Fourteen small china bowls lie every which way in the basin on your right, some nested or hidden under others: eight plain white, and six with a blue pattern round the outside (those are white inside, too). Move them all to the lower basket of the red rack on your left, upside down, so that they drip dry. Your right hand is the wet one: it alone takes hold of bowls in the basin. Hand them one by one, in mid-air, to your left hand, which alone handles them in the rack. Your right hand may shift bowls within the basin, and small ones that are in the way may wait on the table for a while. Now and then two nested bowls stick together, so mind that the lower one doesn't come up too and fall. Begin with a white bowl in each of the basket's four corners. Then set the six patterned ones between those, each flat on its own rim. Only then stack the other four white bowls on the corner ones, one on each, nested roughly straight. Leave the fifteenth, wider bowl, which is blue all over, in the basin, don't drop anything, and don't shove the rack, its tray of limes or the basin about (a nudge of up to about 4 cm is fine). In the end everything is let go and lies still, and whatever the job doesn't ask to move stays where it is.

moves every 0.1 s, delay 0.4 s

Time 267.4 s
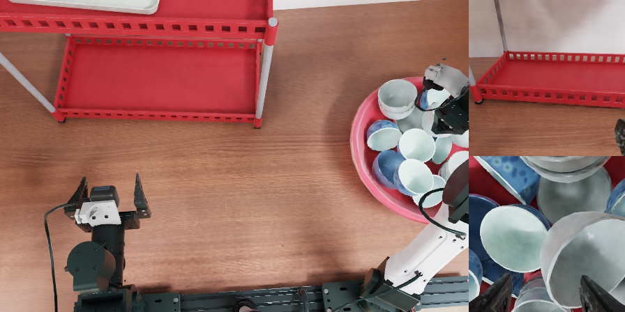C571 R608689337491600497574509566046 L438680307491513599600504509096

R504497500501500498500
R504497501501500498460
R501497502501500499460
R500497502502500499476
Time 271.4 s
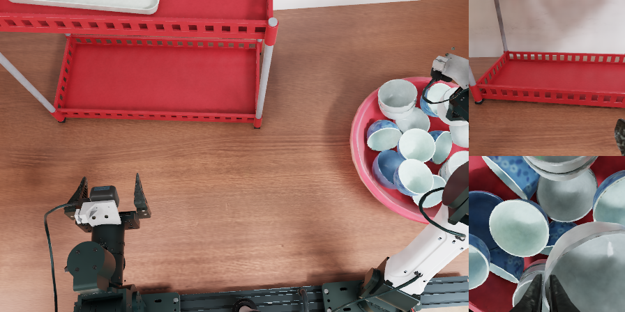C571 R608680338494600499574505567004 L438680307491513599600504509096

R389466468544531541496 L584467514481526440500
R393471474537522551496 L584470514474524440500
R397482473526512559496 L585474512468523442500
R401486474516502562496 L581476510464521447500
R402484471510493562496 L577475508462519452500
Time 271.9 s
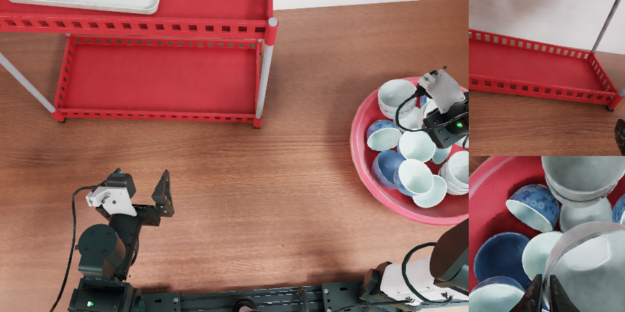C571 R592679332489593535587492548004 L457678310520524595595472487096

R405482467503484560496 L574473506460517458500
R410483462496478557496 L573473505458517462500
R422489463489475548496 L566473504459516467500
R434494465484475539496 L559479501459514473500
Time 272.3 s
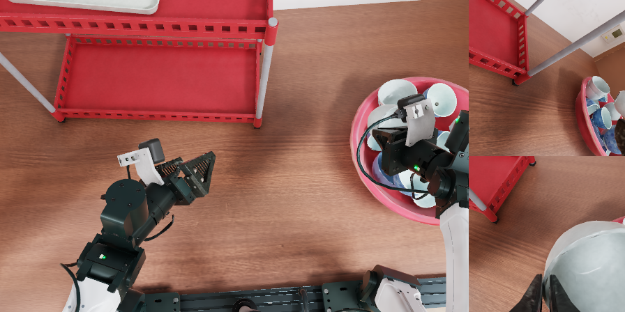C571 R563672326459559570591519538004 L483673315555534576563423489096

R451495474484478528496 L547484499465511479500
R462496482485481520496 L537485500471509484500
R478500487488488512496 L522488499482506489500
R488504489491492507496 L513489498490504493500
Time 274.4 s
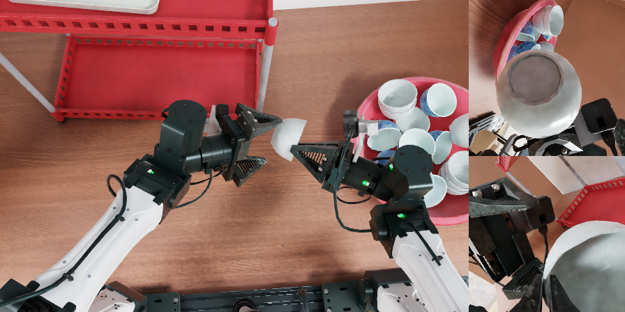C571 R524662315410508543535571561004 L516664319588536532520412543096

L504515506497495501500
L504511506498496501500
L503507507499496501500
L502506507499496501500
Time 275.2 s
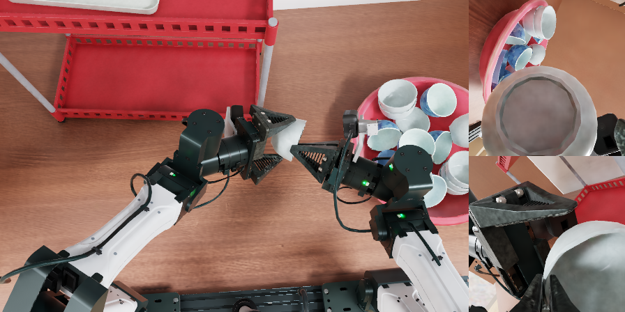C571 R524662315410508543535571561004 L524669321589530535514411543096

L500502500
L499504500
L499504500499500501460
L499504500499500501460
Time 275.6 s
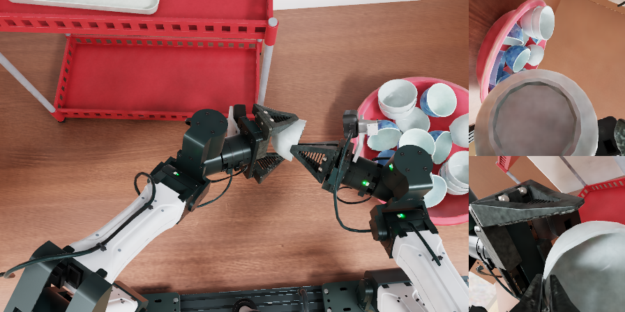C571 R524662315410508543535571561004 L525669322589530535513410542096

R500502500 L499502500500500500460
L499502500500500500460
L499502500500500500460
L499502500
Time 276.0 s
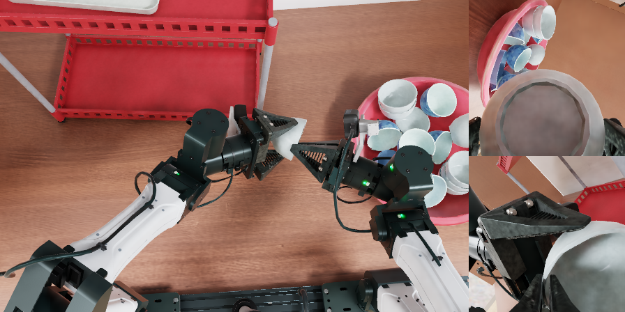C571 R524661315410507543535571561004 L525669322589530535513411543077

L499502500
L499502500
L499502500
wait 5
L499502499
L499502499
L500501499
L500501498
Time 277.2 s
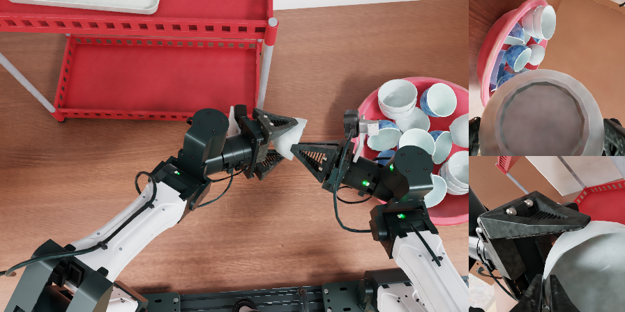C571 R524662315410507544536571561004 L525669322589530535513411543077

hold
R500500500500500500522
R500500500500500500522
R500499500500500500515
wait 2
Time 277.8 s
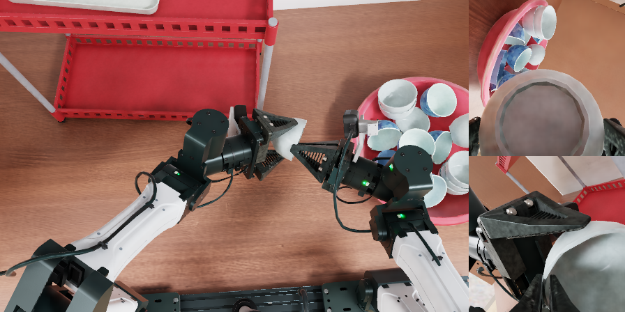C571 R524662315410508543536571561004 L525670322589530535513411543077

R501499501
R519497498502504498500 L488489501504500502490
R537496495503508496500 L476479502508501503490
R558489493502519493500 L459451496517501508490
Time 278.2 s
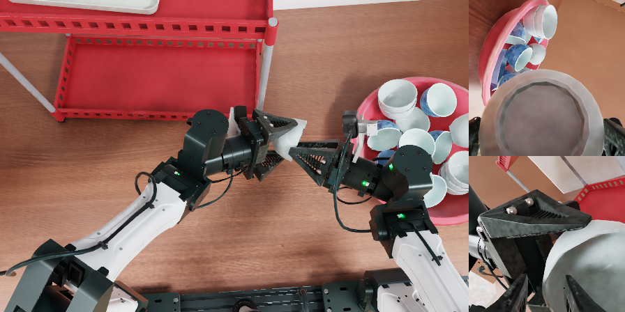C571 R524662315410508542535571561025 L525670321589530534513411543077

R567485491501525491500 L449424491526501512490
R572486494500531486521 L449403489534502515490
R574491497498533482521 L451393491540504516490
R577501498491532480510 L454409492538505519490
R583508499485532478500 L457427493535506521490
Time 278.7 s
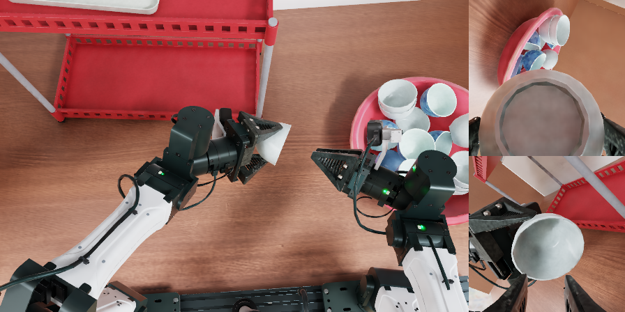C571 R538666313418517555545578543025 L515670319585540534523414545077

R589511498480530477500 L464466508535506525490
R593514495475528477500 L469497521537507529490
R595514493471526479500 L473549530533508535490
R595515490467526482500 L474589537528509540490
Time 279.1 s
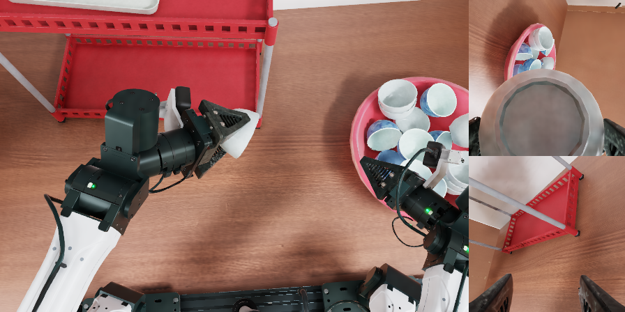C571 R562666309447536576561579505045 L498644314578545543540411521077

R595516487464525487500 L474605536523509543490
R594517484461526492500 L472596534523510544490
R581513484466522495500 L471579532525512544490
R568511485472518496500 L470572532524514544490
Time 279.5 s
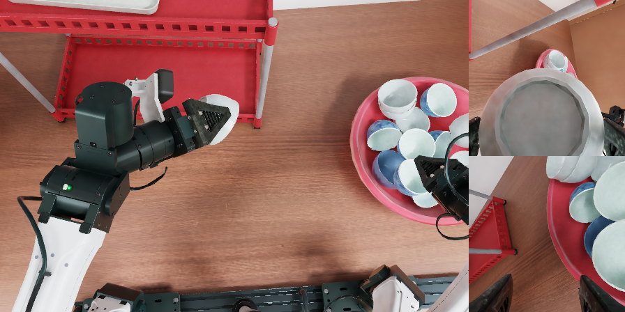C571 R590671308477565572566565462045 L489646321570547554562423486077

R544511489480511499500 L476566538519513540490
R526512494486506501500 L483561544514511537490
R514508496491503501500 L504538561511509526490
R510502498496502499500 L523515577509507517490
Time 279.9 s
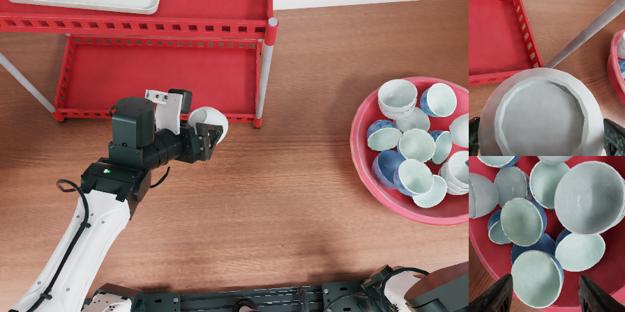C571 R616677306492589546555542428045 L483677331555559559583459463077

R508497498498502497500 L534497591510504510490
R507496499499501497500 L535495590508502507490
R507496499 L528504579504500506490
R506496499 L522511570502500506490
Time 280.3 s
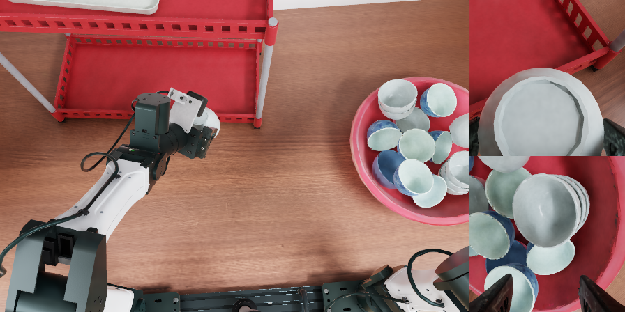C571 R623681305491594533550532420045 L479698342543568559586489450077

R505497499 L519508560502499505490
R503499499 L518503553503498503490
L512496535503497501490
L507493520503498501490
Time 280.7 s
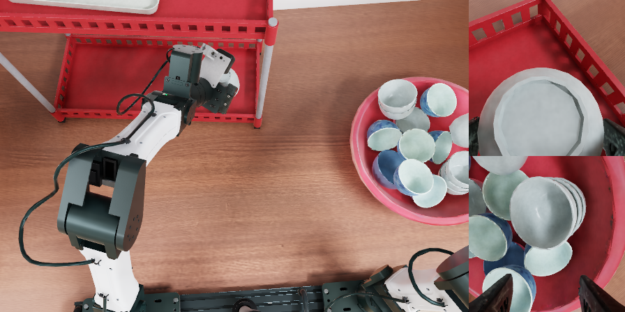C571 R623681304492595531550531419045 L491701370541568560583499444077

L503493510502498501490
L503493509502498500490
L503495508
L503496508
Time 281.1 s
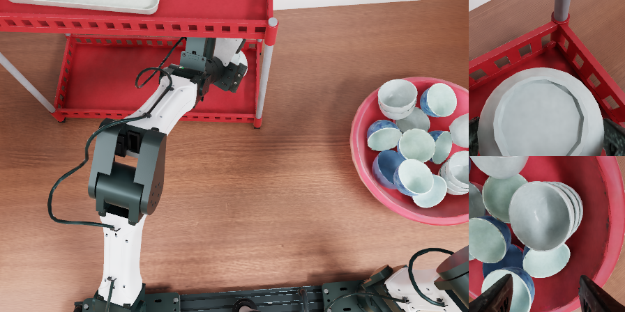C571 R624680304494595531550530419045 L496706386539570560583502444077

L502497506
L501499503
hold
hold
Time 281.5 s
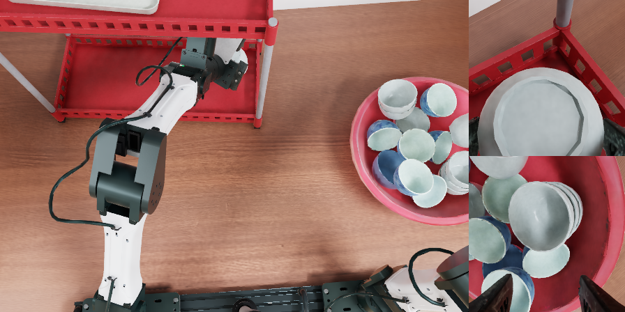C571 R625680304494595531550530419045 L496705387539569561583503444077

hold
hold
hold
R513514510486484498500 L503509504
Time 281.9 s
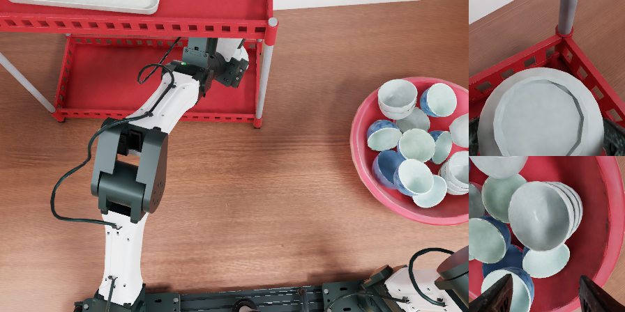C571 R625680304494595531550530419045 L497704388538569562583504445077

R527529519472467495500 L505519508501500501490
R526534519475467494500 L504529505
R516528508483475494500 L502535501499501501490
R504516495491487496500 L500524499
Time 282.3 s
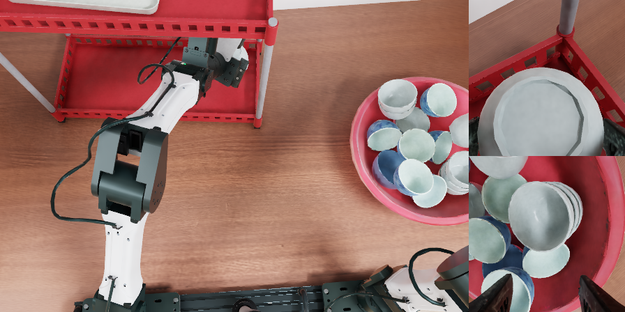C571 R625680304493595529550529419045 L497704389538569562584503446077

R498513493496494497500 L499516499
R493518495497497499500 L499507500
R490522495497498501500 L499503500
R491521498 L500503500
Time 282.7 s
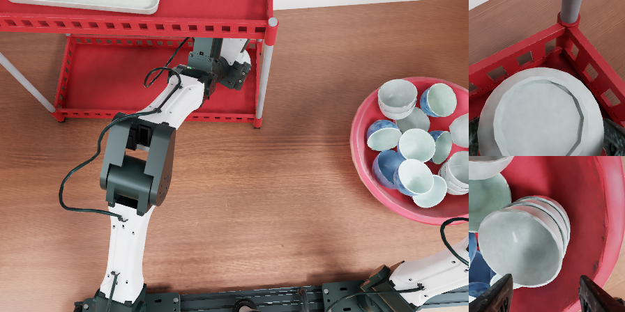C571 R631690310489599505571512430045 L498712391537569562584504445077

R491523499499500500500 L500502500
R497516498499502499500 L499503500
R502507497500504499500 L499503500
R503503498500503499500 L499503500
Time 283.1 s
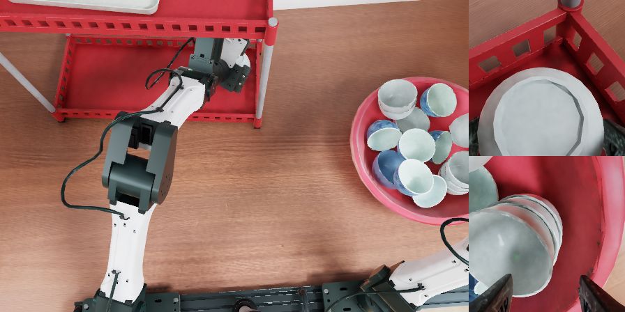C571 R631695308490599503572509431045 L498714390537570561584503445077

R501503499 L499503499
R500503499 L499502499
R500503498 L499503499
R500503498 L499502499
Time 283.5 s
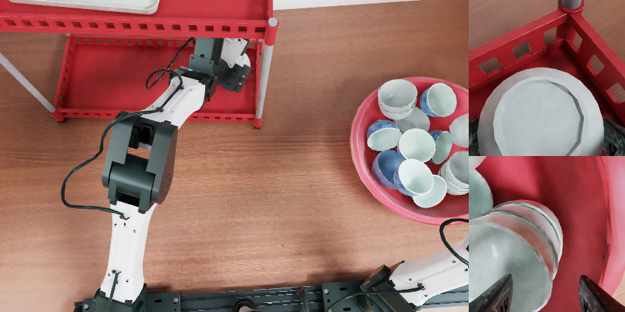C571 R631698309491600504572509431045 L498715391537569562584503445077

R500503499 L499502499
R500503498 L500502499
R499503497 L500502498
R498503497 L500502498
R498502498 L500502498
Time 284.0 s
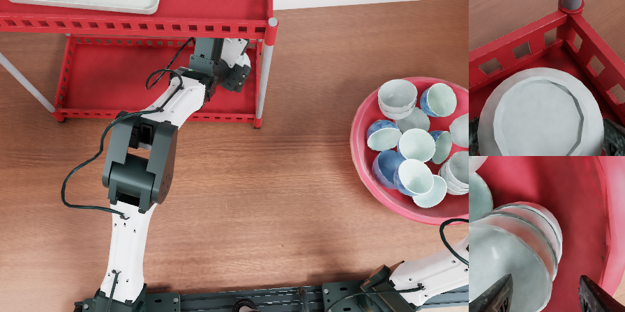C571 R632698309491600504571509430045 L499715391537569562584503445077

L500502498
L500502499
L500502499
L500502499
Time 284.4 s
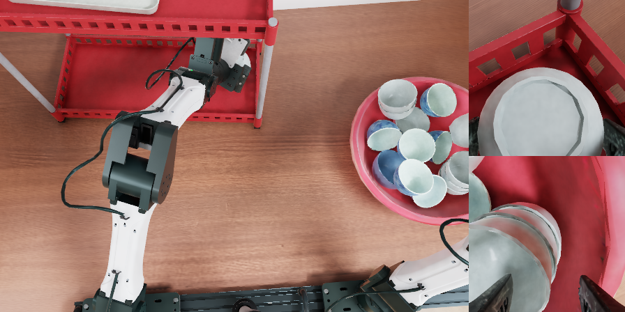C571 R632699309492600504571509430045 L499714391538569562583504445077

L500502499
L499502499
L499502499
L500502499
L500502499
L500502499
L499502499
L499502499
L500502499
L500502499
L499502499
R500500500500500500460 L500502499500500500514
R500500500500500500460 L500502499500500500512
R500500500500500500477 L499502499500499501510
R500499500500500500495 L500498501
L499497502
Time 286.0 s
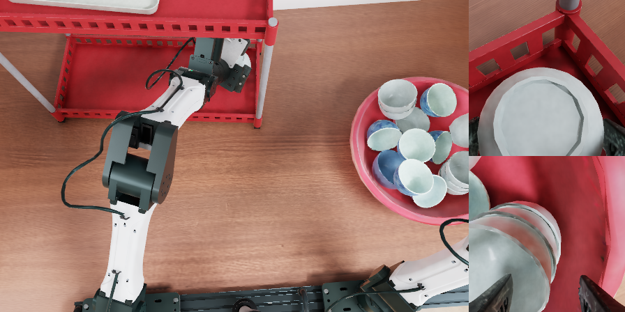C571 R632699309491600503571508430034 L499715391538569562583504445078

L499497502
L499497502
R503478503502500497496 L495481499502499500500
R506457505504500495496 L492464496502499499500
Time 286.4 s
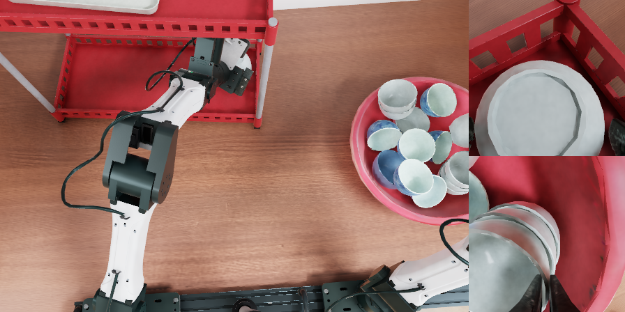C571 R632699308492600503571508430005 L499716390538570561583503445089

R506463505504500496496 L487458490503500498500
R506476506504500496496 L487448490505500497500
R501491501501500499496 L486446493507500496500
R500496500 L489454496507501496500
R501496501 L493467493505501497500
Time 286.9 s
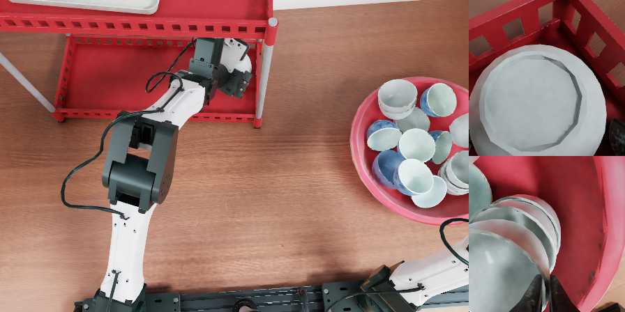C571 R631695308491600502571508430004 L498718388537572559583503445089

R501496501 L497475492504502498500
R501496501 L499477492503502499500
R501495501 L500474494504502499500
R501496501 L500471495505502499500
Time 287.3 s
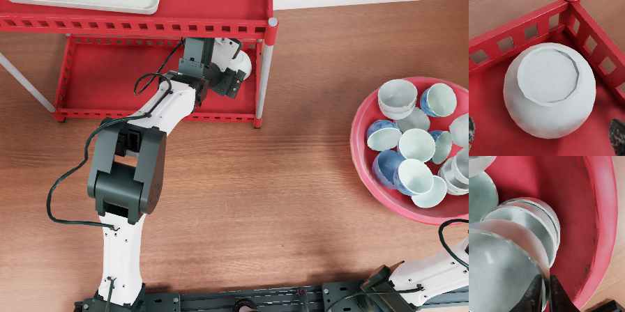C571 R632693309492600503571508430004 L493710385537570561584502446089

R502496501 L500471495505501499500
R501496501 L501472496506501499500
R501496501 L501472499506501499500
R502496501 L501472501506501499500
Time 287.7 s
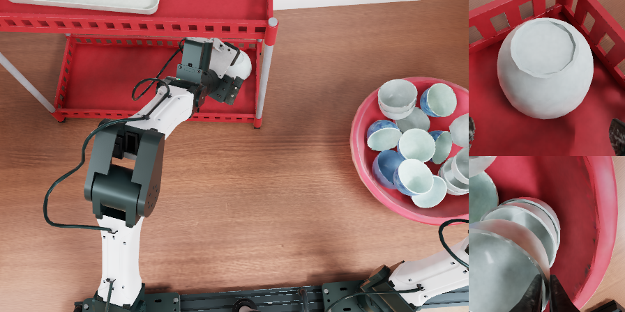C571 R632693309492600503571508430004 L492712381536572559584502446089

R502496501 L501471503506501499500
R502496501 L500470504506501499500
R501497501 L500470504506501499500
R501498501 L501470504506501499500
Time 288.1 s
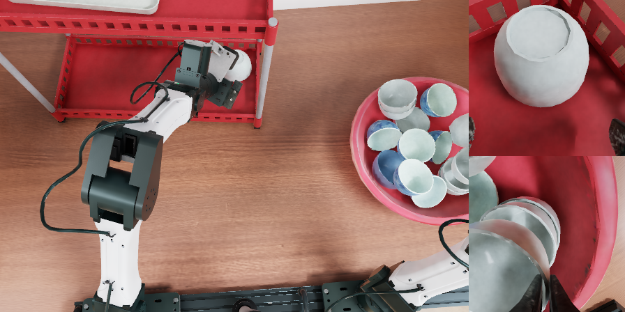C571 R632693308492600503571508430004 L492713379536573558584502446089

L502473503505501499500
L501484502503500499500
L500495501
L500502500
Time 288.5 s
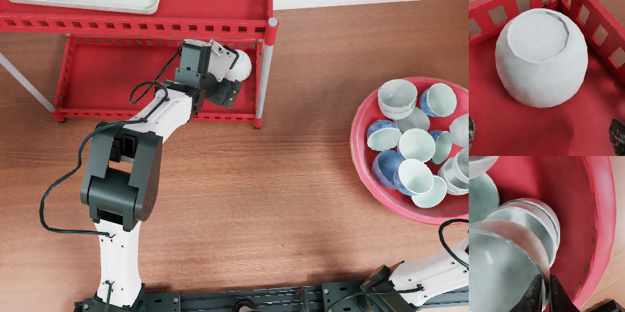C571 R632692309492600504571508430004 L492711379537572559584503445089

L500502500
L500502500
L501502500
L501502500
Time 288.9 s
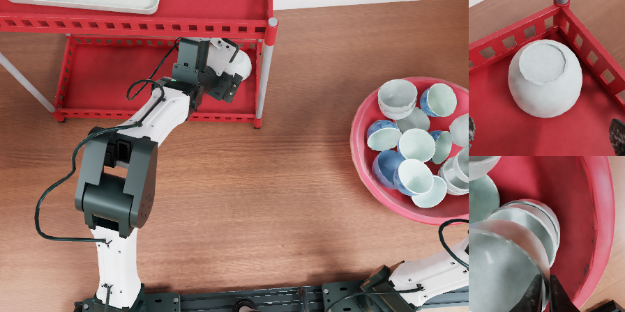C571 R632692309493600504571508430004 L492705380537569562583504445089

L500502500
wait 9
R473483503514492500496 L500492459497499500500
R447465506529484499496 L500484417495498501500
R422451509544473497496 L498473395495498501508
R413448515552466495496 L499460401499498500508
R412458518550461497496 L492459421501497498500
R415466518545459498496 L487465433501496497500
R420469518542458498496 L486452452503498492500
R422467516541458498496 L486438463505499486500
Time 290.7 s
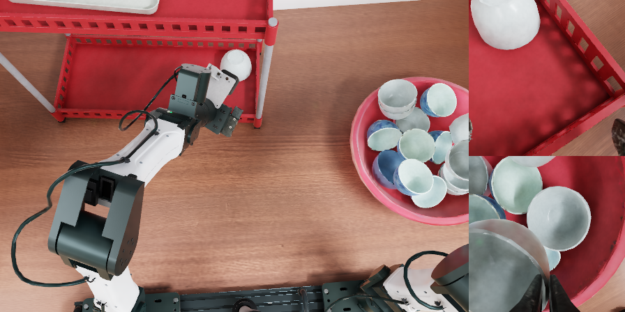C571 R622681308499596526578517439004 L491704357536574556583501444092

R422465514540457497496 L489423475508501482500
R421465511539457497496 L490417480507501480500
R422467507536456496496 L504435482493503478500
R423470503533456496496 L515451482480505475500
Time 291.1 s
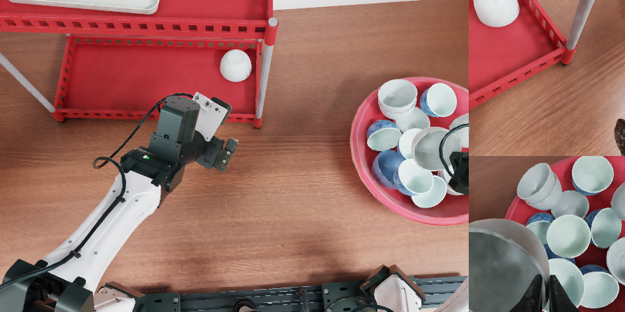C571 R596663312491568573596525489004 L488685332540571558583498445096

R424479499527459498496 L525478483464505473500
R425489495521462499496 L530496486453504472500
R428514492509473501496 L531499486450502472500
R433535493500484501496 L530492485451499471500
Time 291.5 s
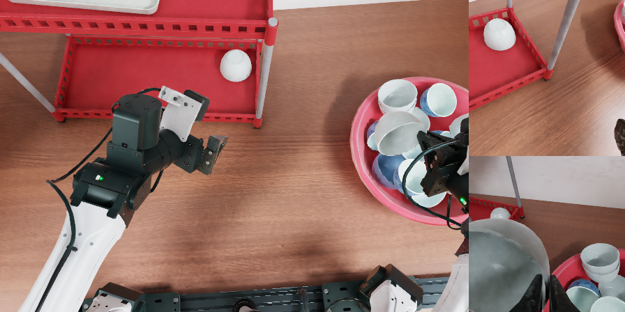C571 R574647316465533588593502536004 L485662324552563558582482446096

R437553493495494503496 L529483484454497472500
R443560496494502503496 L528480484453495473500
R457556501492507504496 L527482485453494475500
R470548506492510504496 L526483486453494477500
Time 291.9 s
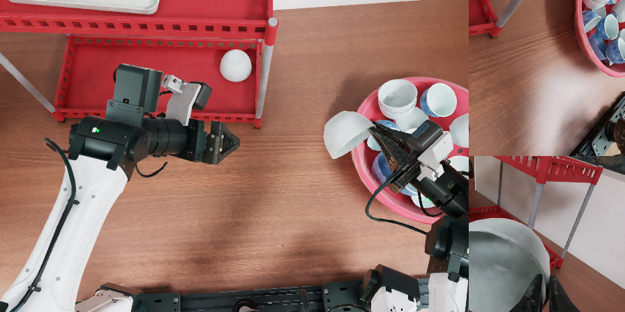C571 R548639313433511573570476567004 L492662317568570521573440466096

R484528511496512503496 L524485487461496481500
R489516511498510503497 L522486489470498485500
R497514512497508501496 L519494490483499490500
R500517510495506500496 L517502490491500494500
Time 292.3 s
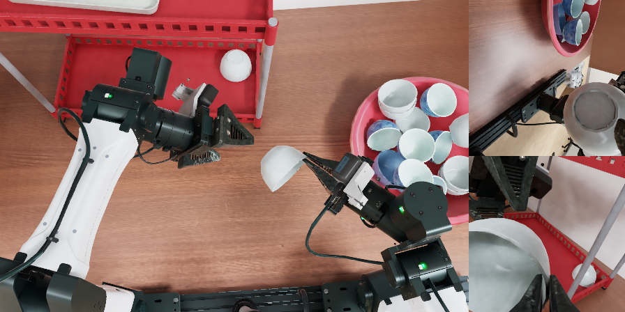C571 R526651307423509563560476577004 L499659311581559496559419501096

R500519507494504499496 L518510490495500498500
R498519505495502499496 L520512487497499502500
R497518504495501499496 L522509487
R497519503495500498496 L522509487496498502500
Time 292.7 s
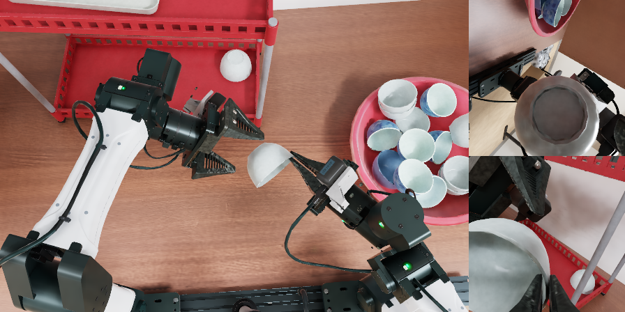C571 R521652308427503568566477571004 L505656308589543483546417530096

R498515502496500499496 L513510490494498502500
R499508501 L505509492493498502500
R499503500 L498503497497498500500
L496499499500499498500
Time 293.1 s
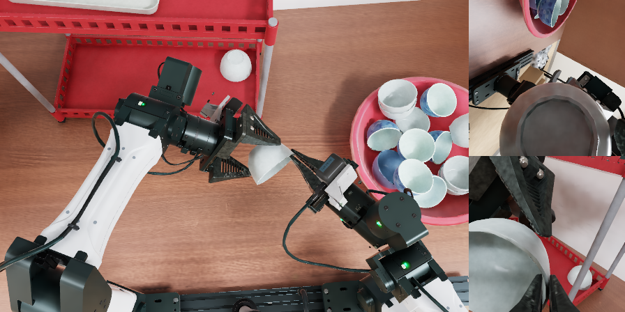C571 R521653309429504570568478570004 L511659307589542483546416528096

L496499498
L497499497
L497499497501501498460
L497499497501501498460
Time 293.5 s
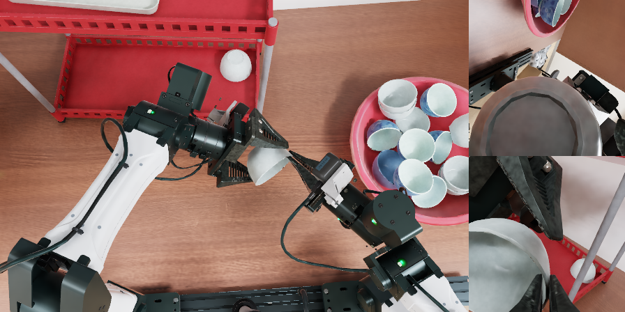C571 R521657309429507570568479571004 L515660306589542482546417532096

L498498496501501497460
L498498496501501497460
L498498496501501497460
L499497497
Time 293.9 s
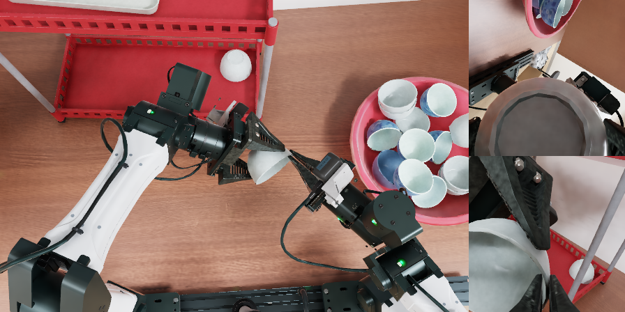C571 R521656310430506571568479570004 L515661306589543483546417532078

L500497498
L500497499
L500497499
L500497499
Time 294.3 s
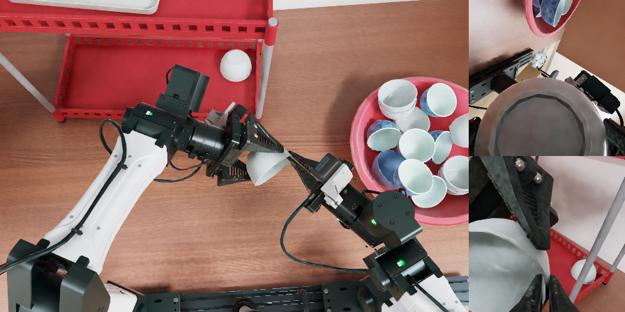C571 R521657309429506570568479571004 L514661306589542483546417533078

L500497499
L501497499
L501497500
L501497499
L501497500
L501497499
L501497500
L501497500
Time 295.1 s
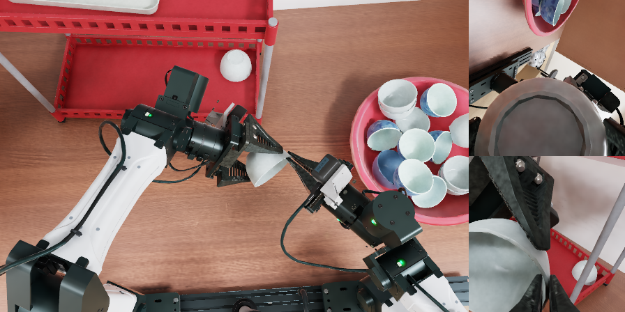C571 R520657309428506569567479571004 L514661305589541483545417533078

L501497500
L501497500
L500497500
L500497500
L500498500
L500498500
L500498500
L500498500
L500498500
L500498500
L500498500
L500498500
R500500501500501500522 L500498500
R500500501499501500522
R500500501501500499515
R498498498503498498500 L500507504496497503490
R498499498503498498500 L500507504495497503490
R498499498503498498500 L500507503495497503490
R513498492503499495500 L492509516499496507490
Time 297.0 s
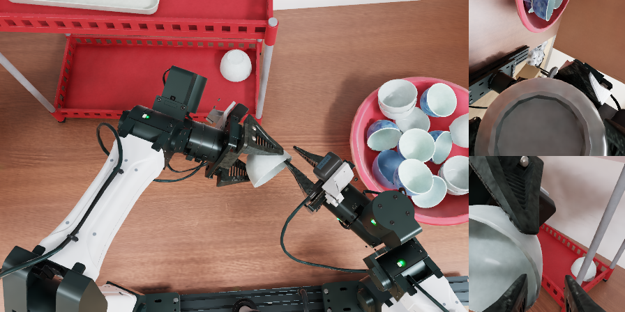C571 R521657310430507571569482570025 L514659304590539482543414527078

R529498485502501492500 L485510530503494510490
R557493493497511487500 L473520542512489525490
R573479501495516483500 L464533547520485540490
R576479509490516484521 L463539544524480548490
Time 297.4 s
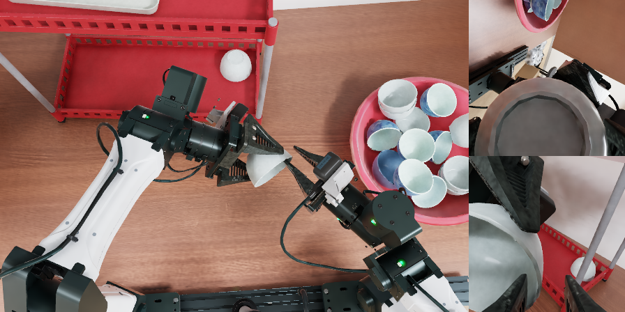C571 R521658309430508571569481570025 L514658304590539482543414529078

R570488514486512485521 L462538544525476551490
R565501518482508487510 L459543540525472551490
R566504521481507489500 L454543538526469550490
R571502522482508489500 L447545537526465548490
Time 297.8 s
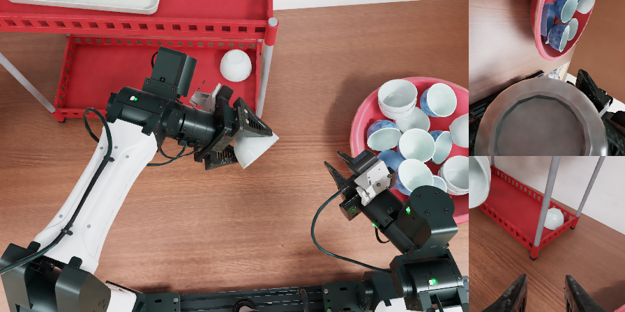C571 R545662310452532582581480555030 L507660315581558498557422525078

R577504523480509489500 L442547537526462547490
R580506522479511492500 L440546538527460545490
R582508521478512495500 L438545537529459545490
R581508519479512500500 L435545534527459542490
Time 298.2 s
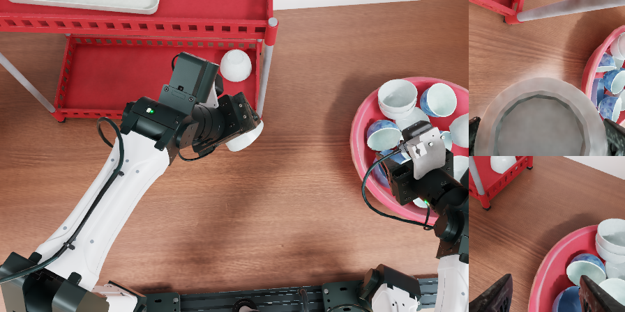C571 R572665316473561575590488542046 L500670327548582533581445521078

R581506520480513503500 L431545529524460541490
R575506519482513506500 L417536529514467536490
R570506518484513508500 L406528531504474531490
R556503515489512509500 L402518539495483522490
